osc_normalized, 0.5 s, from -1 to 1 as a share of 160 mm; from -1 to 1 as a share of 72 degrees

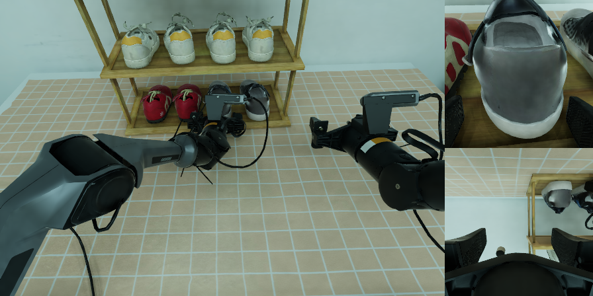R 400 -255 142, 94 5 -34, -6 100 0, 88. L 567 -7 24, 92 -5 -39, -6 -100 -2, 83. Camera 6 -25 496, 68 1 -73, -1 -100 -2

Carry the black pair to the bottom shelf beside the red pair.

[-0.003, 0.007, 0.013, 0.005, -0.006, 0.003, -0.79, -0.463, 0.485, 0.282, 0.011, -0.009, -0.035, -0.69]
